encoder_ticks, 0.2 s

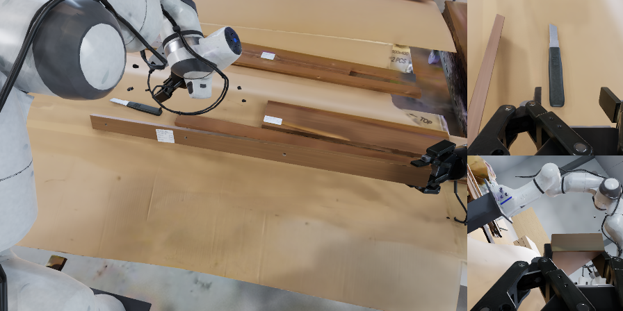R joints 120 -69 -133 -91 22 70 -14, 454 -311 172, -51 85 15, 46 12 88, 49. L joints -2 34 -6 -104 60 119 50, 650 402 111, 9 72 -69, 99 -13 0, 67. Camera 0 22 765, 57 12 -82, 22 -98 0
3408,1264,532,1015,2299,2847,1892,49,2021,2433,1981,870,2733,3401,2611,67

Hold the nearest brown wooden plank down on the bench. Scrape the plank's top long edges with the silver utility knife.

3338,1310,525,898,2388,2960,1965,9,2010,2459,1988,900,2739,3384,2606,67
